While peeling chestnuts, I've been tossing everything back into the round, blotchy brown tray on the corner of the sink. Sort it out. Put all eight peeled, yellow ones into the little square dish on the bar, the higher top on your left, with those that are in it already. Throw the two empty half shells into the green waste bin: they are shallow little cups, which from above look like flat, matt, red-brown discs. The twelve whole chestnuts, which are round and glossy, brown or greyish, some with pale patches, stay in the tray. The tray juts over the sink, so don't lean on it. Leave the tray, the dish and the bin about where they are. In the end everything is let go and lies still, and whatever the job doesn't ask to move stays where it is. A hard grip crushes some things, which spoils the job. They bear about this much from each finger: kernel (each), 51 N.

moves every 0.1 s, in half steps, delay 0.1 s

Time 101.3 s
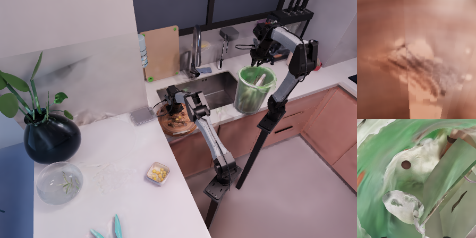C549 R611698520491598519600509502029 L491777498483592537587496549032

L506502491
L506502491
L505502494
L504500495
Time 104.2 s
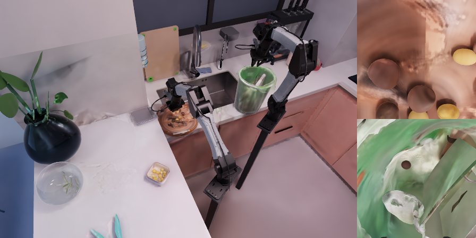C549 R611698520491598519600509502029 L493759487486595527583496556021

L471414411510466508500
L466398400511462509500
L463392389511458509500
L463396385510458510500
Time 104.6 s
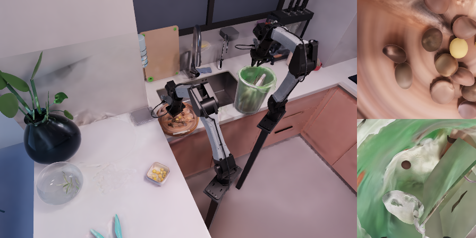C549 R611698520491598519600509502029 L493749468485596522573496568021

L464414377507458507500
L469430366503458505500
L471444358499458503500
L474452351498458504500
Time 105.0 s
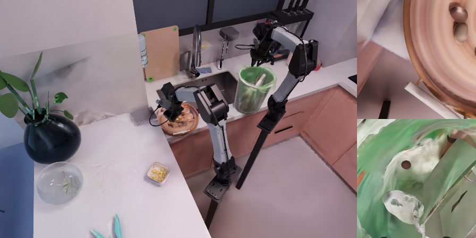C549 R611698520491598519600509502029 L489735447480596520558495582021

L473460349497460502500
L472466345497460502500
L469474344497462502500
L472482342496464501500
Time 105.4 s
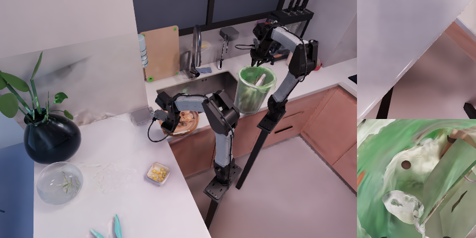C549 R611698520491598519600509502029 L486729421478596514538496592021

L475488345496466501500
L475494350494470499500
L478498368496476501500
L479500384496480501500
